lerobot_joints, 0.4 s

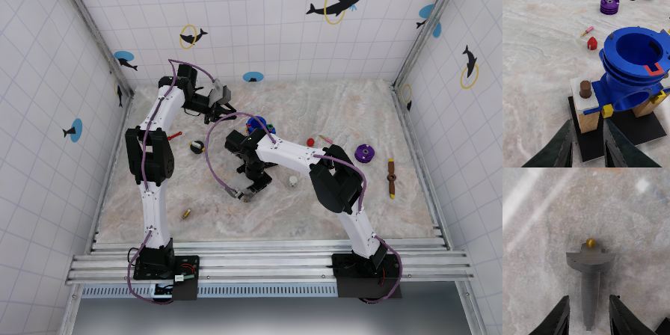R joints 52 125 101 -66 -10 -81, 244 37 53, -13 11 -99, 74 67 -2, 28. L joints -8 132 121 -64 59 73, 467 97 178, 2 -87 -50, -100 -2 -1, 21. Camera -174 2 945, 49 4 -87, 0 -100 -4
{"right_j1.pos": 51.9, "right_j2.pos": 125.0, "right_j3.pos": 101.1, "right_j4.pos": -66.3, "right_j5.pos": -9.7, "right_j6.pos": -81.2, "right_grip.pos": 30, "left_j1.pos": -8.3, "left_j2.pos": 132.1, "left_j3.pos": 121.4, "left_j4.pos": -64.3, "left_j5.pos": 59.3, "left_j6.pos": 72.7, "left_grip.pos": 23}

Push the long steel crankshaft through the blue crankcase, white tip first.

{"right_j1.pos": 52.2, "right_j2.pos": 126.0, "right_j3.pos": 97.0, "right_j4.pos": -60.1, "right_j5.pos": -9.4, "right_j6.pos": -79.8, "right_grip.pos": 31, "left_j1.pos": -8.3, "left_j2.pos": 132.1, "left_j3.pos": 121.4, "left_j4.pos": -64.3, "left_j5.pos": 59.3, "left_j6.pos": 72.7, "left_grip.pos": 22}
